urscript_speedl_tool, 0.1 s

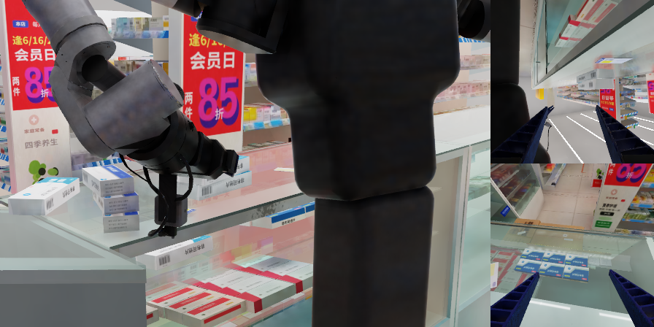R 343 87 1511, -68 55 49, 58 -1 82, 103. L -59 207 909, 28 49 82, -94 -1 33, 74. Camera 297, 0 21 98, 100 0 0

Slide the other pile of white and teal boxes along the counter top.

speedl(in_tool([0.000, 0.000, 0.000, 0.00, 0.00, 0.00]), a=5) # right
rq_move(0) # right
speedl(in_tool([-0.199, 0.186, 0.035, 0.83, 0.29, 0.54]), a=5) # left
rq_move(61) # left
